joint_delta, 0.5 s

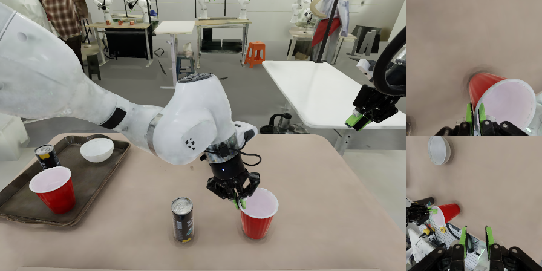R joints 11 -11 -29 -116 23 91 -29, 454 -447 251, -9 53 -84, 14 -83 -54, 30. L joints -35 9 -24 -122 -14 143 -36, 311 -131 98, -5 -32 -95, -16 -93 33, 8. Camera -90 -35 569, 83 0 -55, 0 -100 1

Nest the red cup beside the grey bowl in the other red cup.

R500500500500500500500501 L515464488500450480530499
